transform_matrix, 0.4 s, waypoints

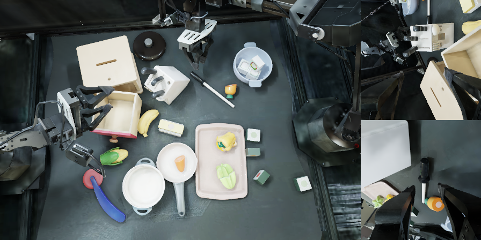R 240 -103 66, -48 0 -88, 69 -62 -38, 32. L 102 142 181, 46 -78 -43, -29 33 -90, 60. Camera -97 -12 714, 24 -3 -97, -9 -100 1
right matrix: 0.545 0.685 -0.483 0.240 0.784 -0.621 0.004 -0.103 -0.297 -0.381 -0.876 0.066; gripper: 0.032
left matrix: -0.841 -0.288 0.459 0.102 -0.536 0.326 -0.779 0.142 0.075 -0.901 -0.428 0.181; gripper: 0.060

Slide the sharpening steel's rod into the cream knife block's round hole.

right matrix: 0.558 0.683 -0.472 0.214 0.771 -0.637 -0.011 -0.105 -0.309 -0.358 -0.881 0.021
left matrix: -0.841 -0.287 0.459 0.102 -0.536 0.326 -0.779 0.142 0.074 -0.901 -0.428 0.181
